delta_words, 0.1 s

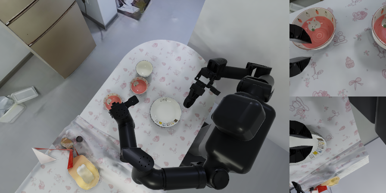R 261 1169 295, -51 46 -72, -66 -75 -1, 16. L -180 1209 273, -19 96 21, 52 28 -81, 31. Camera 1278, 0 96 29, 100 0 0

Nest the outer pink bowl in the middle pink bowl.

R right 2 down 3 tipright 1 open 2 L down 1 away 1 tipaway 0 open 1
